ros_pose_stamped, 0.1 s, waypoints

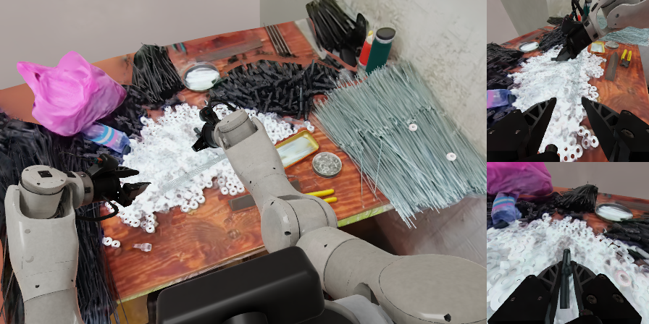R 681 -43 37, 67 34 -66, 45 -89 0, 15. L 529 147 122, 34 -66 -67, -89 -46 0, 45. Camera 0 4 882, 54 -13 -83, -30 -95 -4
right_pose: {position: {x: 0.6815, y: -0.0433, z: 0.0369}, orientation: {x: -0.887, y: -0.212, z: -0.399, w: 0.096}}
right_gripper: {position: 0.0146}
left_pose: {position: {x: 0.5294, y: 0.1467, z: 0.1223}, orientation: {x: 0.780, y: -0.474, z: 0.349, w: 0.213}}
left_gripper: {position: 0.0453}

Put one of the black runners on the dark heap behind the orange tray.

right_pose: {position: {x: 0.6815, y: -0.0432, z: 0.0369}, orientation: {x: -0.888, y: -0.216, z: -0.395, w: 0.097}}
right_gripper: {position: 0.0000}
left_pose: {position: {x: 0.5296, y: 0.1468, z: 0.1223}, orientation: {x: 0.780, y: -0.476, z: 0.348, w: 0.212}}
left_gripper: {position: 0.0458}
